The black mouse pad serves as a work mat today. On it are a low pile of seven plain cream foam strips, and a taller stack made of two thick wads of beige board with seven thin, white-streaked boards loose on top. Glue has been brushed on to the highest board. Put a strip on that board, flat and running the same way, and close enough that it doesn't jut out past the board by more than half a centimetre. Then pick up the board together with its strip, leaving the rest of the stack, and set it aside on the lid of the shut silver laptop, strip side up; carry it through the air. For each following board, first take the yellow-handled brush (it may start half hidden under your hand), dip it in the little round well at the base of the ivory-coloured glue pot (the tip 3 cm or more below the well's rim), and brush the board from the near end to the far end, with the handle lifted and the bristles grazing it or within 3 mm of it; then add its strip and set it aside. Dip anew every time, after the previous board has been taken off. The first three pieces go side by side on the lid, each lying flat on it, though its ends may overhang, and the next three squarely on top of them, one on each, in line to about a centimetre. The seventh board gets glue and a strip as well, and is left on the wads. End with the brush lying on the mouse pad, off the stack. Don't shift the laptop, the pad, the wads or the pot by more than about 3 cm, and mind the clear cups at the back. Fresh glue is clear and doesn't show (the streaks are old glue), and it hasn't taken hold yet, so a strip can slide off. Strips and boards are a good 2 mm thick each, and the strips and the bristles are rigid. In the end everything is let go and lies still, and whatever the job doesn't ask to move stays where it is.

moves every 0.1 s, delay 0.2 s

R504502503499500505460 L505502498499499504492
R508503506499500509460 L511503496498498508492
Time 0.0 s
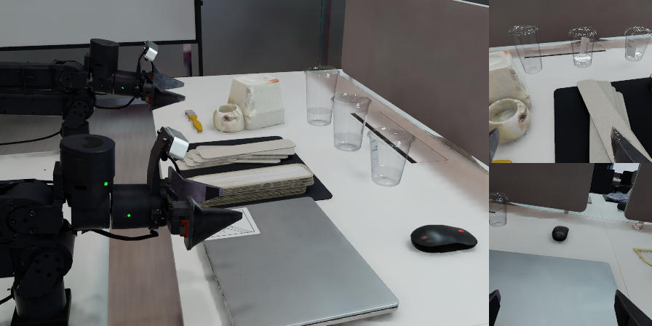C525 R496588405596511526527490404088 L466588544598515514513507401088

R513500509498502513466 L519500495496497512495
R517498511498503515486 L524497495495495514500
R519500511497503517495 L526499494495495515500
R519501511497503518500 L526501494495495516500
R518504511497502520500 L525503493494495518500
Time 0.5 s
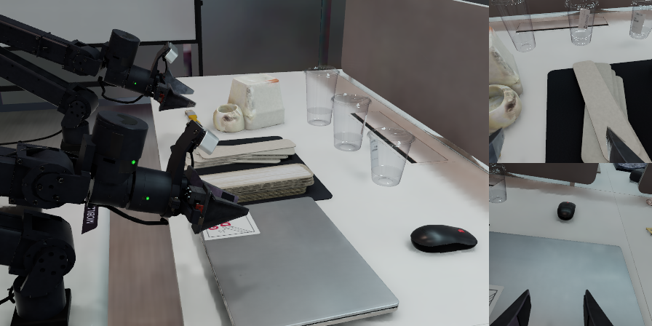C525 R502591410590537525529492405041 L475592541590540515515505401080

R517506511497502521500 L524506492494495519500
R515508512497502522500 L523508492494494519500
R515507512497503521500 L522509493494494520500
R514508512497503521500 L522508493495495520500
R514509511496503522500 L521508492495496520500
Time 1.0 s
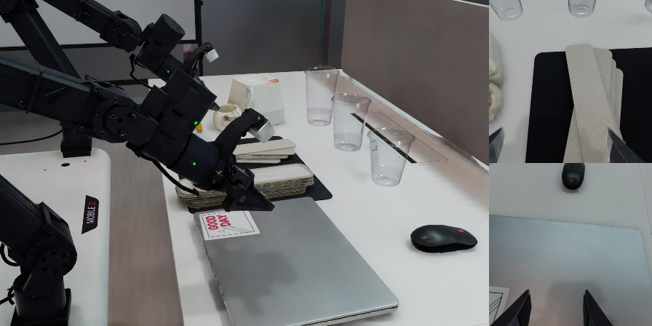C525 R510594417572566519530495405040 L488595537573567516521501402080

R514508511496502522500 L520509491494496521500
R512508512497501522500 L519509491494495521500
R504506507498501514500 L509507494496497514500
R503505506498501513500 L506506496496497512500
R505504507498501513500 L509504495496497513500
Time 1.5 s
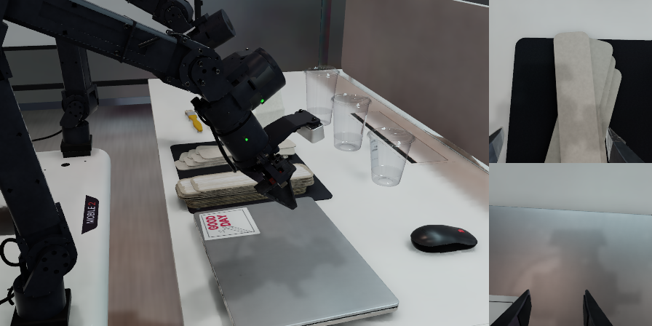C525 R517598423549586512528497404040 L499598534549586514526500404080

R506504507499501513500 L510504495496497512500
R501503504499501510500 L504504497498498510500
R501502503499501508500 L502503498498498508500
R501502503499501508500 L503502498498498507500
R502502503499501508500 L503502498498498507500
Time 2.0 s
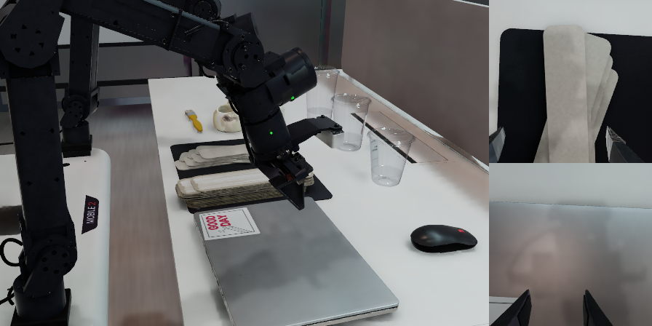C525 R520600426535593509528499404040 L503600532535593511529500404080

R501501503499500507500 L503502498498498507500
R501501502499500507500 L503502498498498507500
R501501502498501507500 L503502498498498507500
R499501501499501505500 L500501499499499505500
R497501499499500503500 L497500500
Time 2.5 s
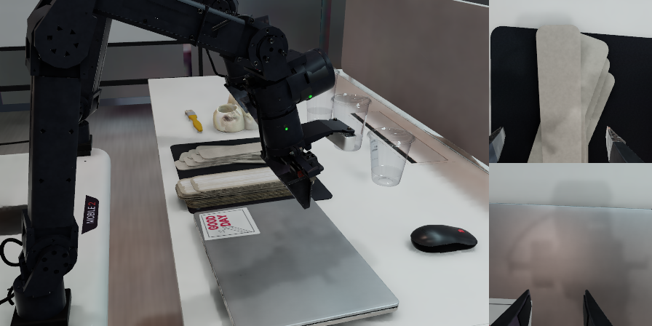C525 R523600428526596507527500404040 L507601531527596509531500405080

R497499499 L497499501
R497499500 L498499501
R498499499 L498499501
R498499499
hold
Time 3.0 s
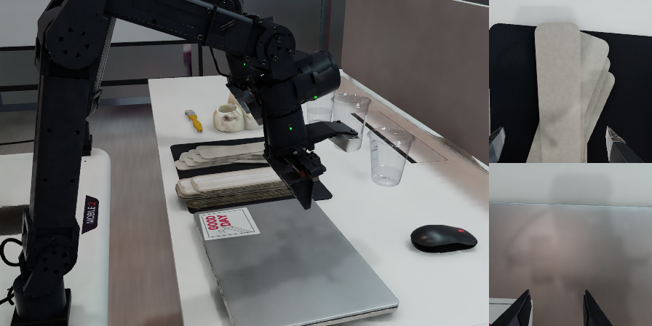C525 R522601428524597506527499404040 L507601531524597509532501405080

hold
hold
hold
hold
L499507500500500500460
L498513499500500500460
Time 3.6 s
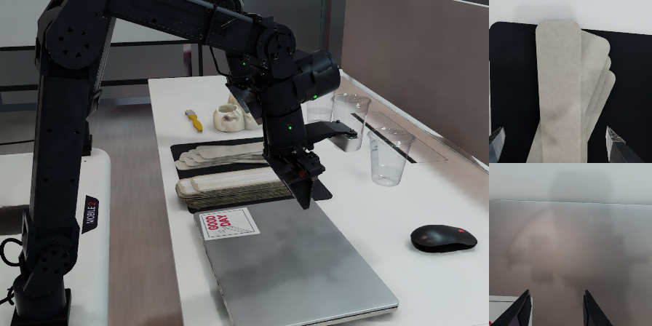C525 R522601428523597506527499404040 L506601531524597509532501405080

L497522499500499500474
L498525499500499499493
L499518499
L500515499
L500515499
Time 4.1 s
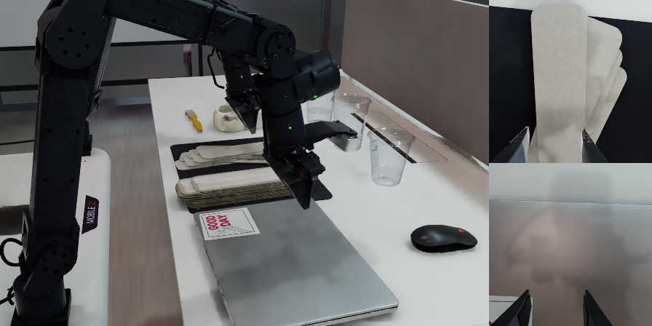C525 R522601428523597506527499404040 L504610531523597509533501406041

L500514499
L500512499
L500510499
L500509499
L500509499
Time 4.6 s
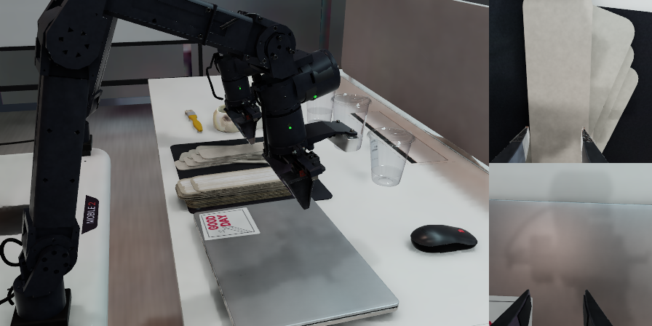C525 R522601428523597506527499404040 L504615531524597509533501406040

L500509499
L500507499
L501506499
L501507499
L500505499
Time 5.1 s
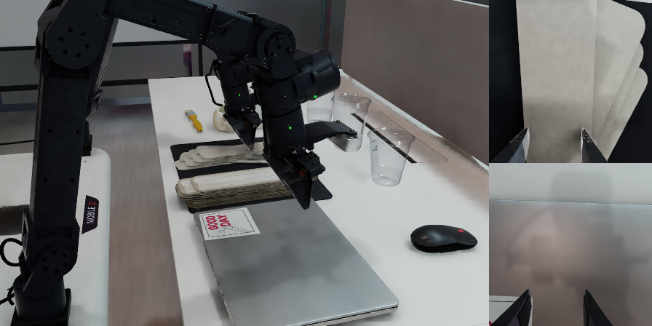C525 R522601428523597506527499404040 L504618531524597509533500406040

L500503499
L499503499
L500503499
L500503499
L499502499
L500502500
L500502500
hold
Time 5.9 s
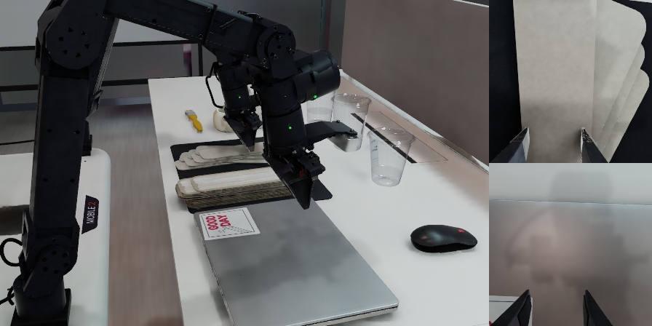C525 R522601428523597506527499404040 L504619531524597509533501406040

hold
L500499500
L499497500
L499497500
L499497500
L499498500500500500532
L499498500500500500532
L499498499499500500520
L499497499
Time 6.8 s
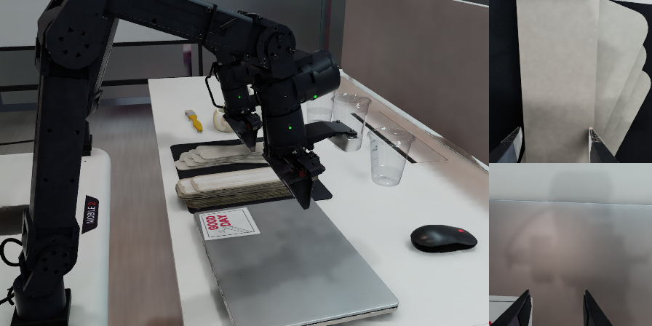C525 R522601428523597506527499404040 L504619531525596510533501406069

L500497500
L500497500
L501497500
L501497500
L501498500
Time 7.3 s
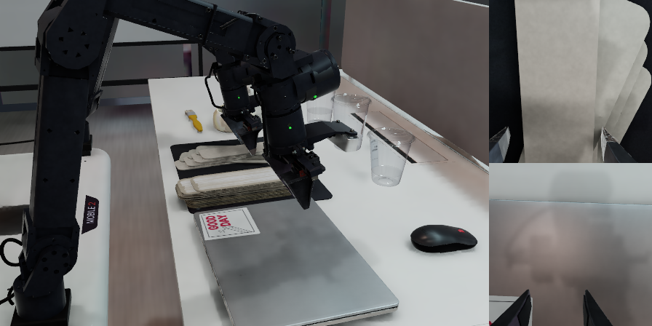C525 R522601428523597506527499404040 L503619531524597509533501406072

L501500500
L500502500
L500503500
L501503500
L500503500
L500503500
L500503500
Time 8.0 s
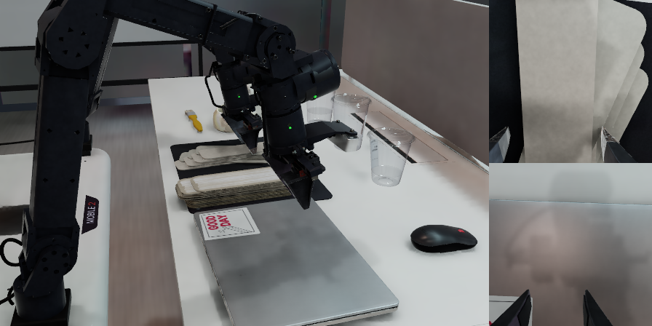C525 R522601428523597506527499404040 L504619531525596509533500406072

L500503500
L499503501
L499502500
L500502500
hold
hold
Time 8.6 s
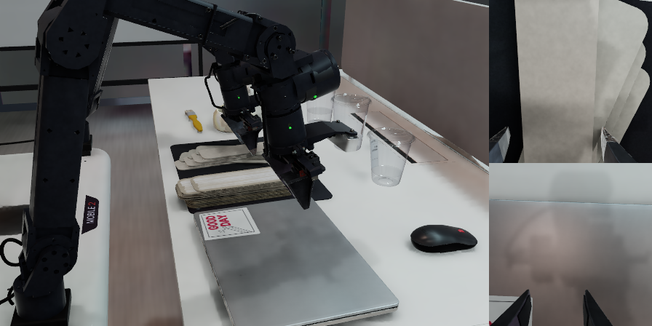C525 R522601428523597506527499404040 L504619531525597509533500406072

hold
hold
L500499500
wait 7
L500499500500500500479
L500499500500500500479
L500499501500500500489
hold
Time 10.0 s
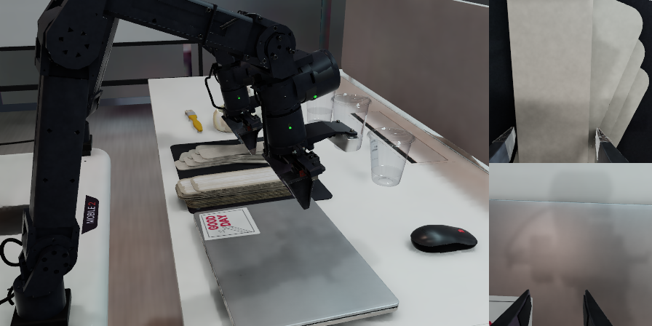C525 R522601428523597506527499404040 L504619530525597509533500406056

hold
hold
L499500500500500501506
hold
hold
hold
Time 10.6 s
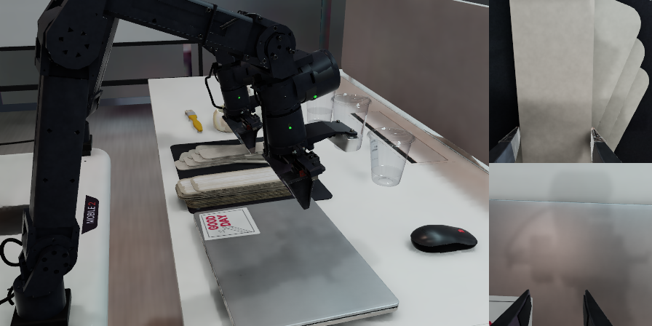C525 R522601428523597506527499404040 L503619530524597509533500406055

hold
L501496500
L501491500
L500483498
L499475497
L499470490500501499500
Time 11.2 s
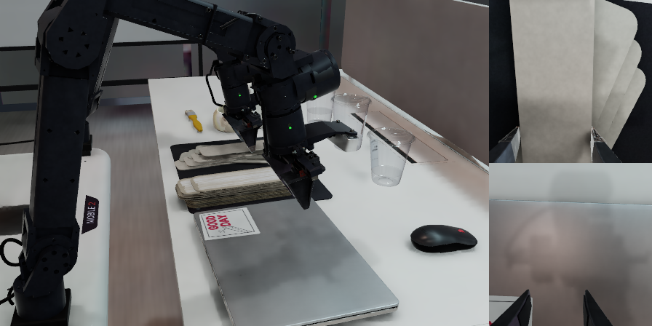C525 R522601428523597506527499404040 L503617530523597509533501406055

L498470482
L496476474
L495480471500501500500
L495483469
L496484471500501500500
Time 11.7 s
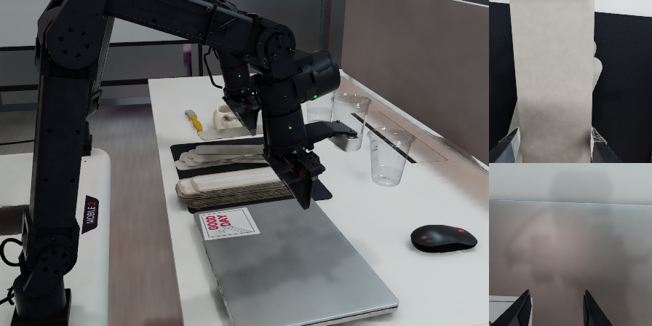C525 R522601428523597506527499404040 L503604521524597507531500405055

L498491482
L498494486
L498494485
L498493484501500500500
L498497490
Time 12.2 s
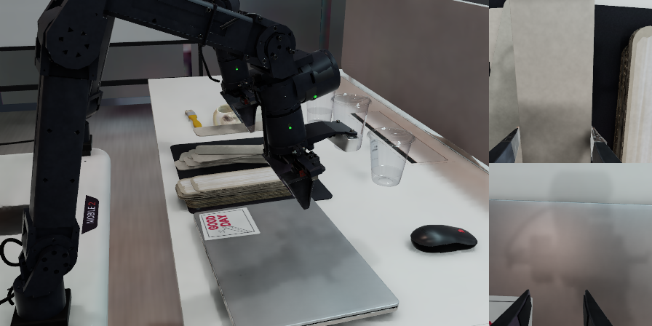C525 R522601428523597506527499404040 L503598510525597507529499404055

L499498493
L500497493
L500496491
L500497493501500500500
L500499497
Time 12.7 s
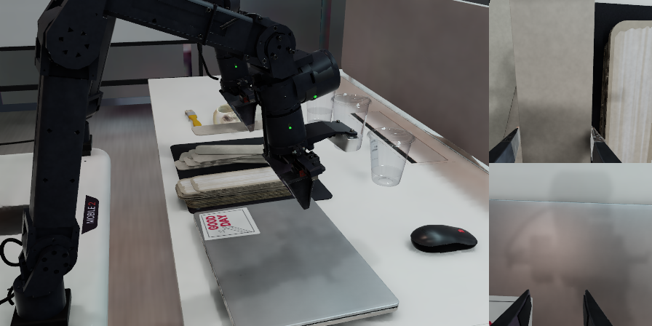C525 R522601428523597506527499404040 L502596505525597506528499404055

L500499497
L500498495
L500497493
L500498495
hold
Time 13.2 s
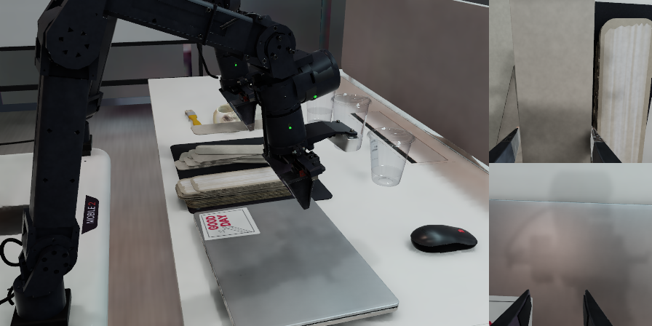C525 R522601428523597506527499404040 L502595502524597506528499404055

hold
hold
hold
hold
hold
